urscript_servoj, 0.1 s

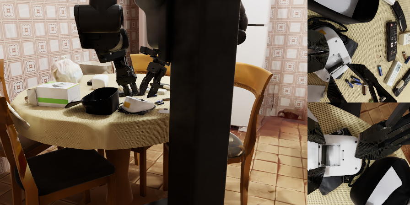R joints -6 -37 61 -126 28 48 56, 182 8 62, -9 49 -87, 98 18 -1, 47. L joints 54 23 -13 -142 12 42 -2, 164 81 81, 48 -43 -76, -42 -88 23, 0. Camera -1059 612 435, 85 -45 -28, -46 -89 0
servoj([-0.1095, -0.6428, 1.0592, -2.2055, 0.4808, 0.8434, 0.9829]) # right
rq_move(128) # right
servoj([0.9399, 0.3950, -0.2324, -2.4763, 0.2010, 0.7363, -0.0291]) # left
rq_move(255) # left

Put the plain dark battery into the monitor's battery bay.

servoj([-0.1168, -0.6524, 1.0497, -2.2161, 0.4776, 0.8433, 0.9900]) # right
rq_move(246) # right
servoj([0.9385, 0.3935, -0.2327, -2.4731, 0.2010, 0.7402, -0.0279]) # left
